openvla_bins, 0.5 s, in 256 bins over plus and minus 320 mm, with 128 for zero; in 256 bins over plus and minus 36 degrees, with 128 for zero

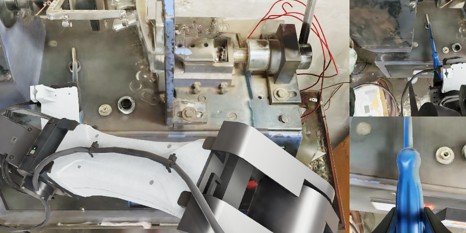R -165 39 696, -7 -15 99, 99 -15 5, 25. L -267 -77 464, -3 -2 100, 100 -1 3, 98. Camera 1019, 2 -43 -90

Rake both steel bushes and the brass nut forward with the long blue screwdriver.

131 137 124 127 127 128 0 128 128 128 128 128 128 255
